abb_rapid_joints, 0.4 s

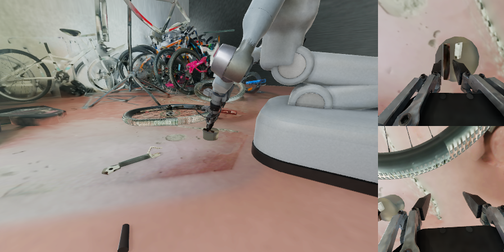R joints -39 35 -30 102 119 -29 61, 352 -259 137, 11 0 -99, -20 -98 -3, 69. L joints 44 -60 42 -94 -87 26 -53, 322 18 67, 28 -16 -95, -21 -97 11, 23. Camera -68 963 457, 46 -82 -34, -87 -49 0
T_ROB_R: MoveAbsJ [-39.0,34.9,-30.2,102.0,119.0,-28.8,61.0], vmax, fine, tool0;
T_ROB_R: g_MoveTo 69.2;
T_ROB_L: MoveAbsJ [44.0,-60.3,42.0,-94.1,-86.6,26.0,-53.5], vmax, fine, tool0;
T_ROB_L: g_MoveTo 23.5;

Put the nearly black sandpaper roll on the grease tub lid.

T_ROB_R: g_MoveTo 69.6;
T_ROB_L: MoveAbsJ [43.8,-59.0,41.1,-98.0,-88.8,27.2,-56.6], vmax, fine, tool0;
T_ROB_L: g_MoveTo 24.5;
